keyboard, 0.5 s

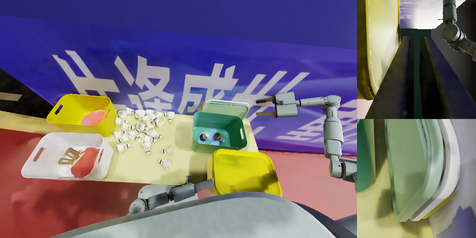R 557 596 481, -74 61 27, 26 -12 96, 88. L 181 608 46, 96 -1 27, -1 -100 -1, 3. Base. Head -11 58. Camera 850, 5 85 53, 100 -6 0

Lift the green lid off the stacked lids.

R> d11 f14 s1 l1 L> x1
